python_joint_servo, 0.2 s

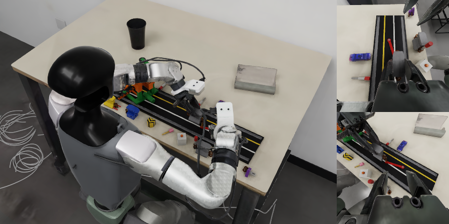R joints -13 -75 11 -13 64 38 22, 310 -199 95, 62 47 -63, 60 -80 0, 38. L joints -84 9 -73 56 -44 25 -57, 346 -98 75, -1 -66 -75, -100 -1 2, 22. Camera -354 -464 923, 56 39 -73, 57 -82 0
right.servo_j([-0.223, -1.301, 0.196, -0.234, 1.110, 0.656, 0.388])
right.gripper.move(0.038)
left.servo_j([-1.469, 0.164, -1.281, 0.978, -0.775, 0.430, -0.987])
left.gripper.move(0.022)

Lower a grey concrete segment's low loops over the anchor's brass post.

right.gripper.move(0.039)
left.servo_j([-1.473, 0.157, -1.293, 0.996, -0.761, 0.424, -0.987])
left.gripper.move(0.000)
